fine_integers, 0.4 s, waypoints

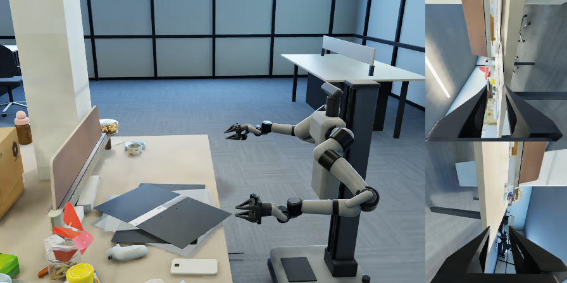R 480 -459 72, 96 9 -25, 25 3 97, 36. L 508 341 21, 100 7 0, 0 -1 -100, 32. Base. Camera 698 1728 834, -6 -94 -34, -100 6 0
47985,-45946,7186,13377,14746,11349,3584,50828,34102,2126,-12484,11540,-11641,3248,0,0,0

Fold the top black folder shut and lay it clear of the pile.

47989,-45921,7200,13352,14874,11378,3572,53923,34516,2506,-12487,11734,-11655,3272,-75,-133,-1
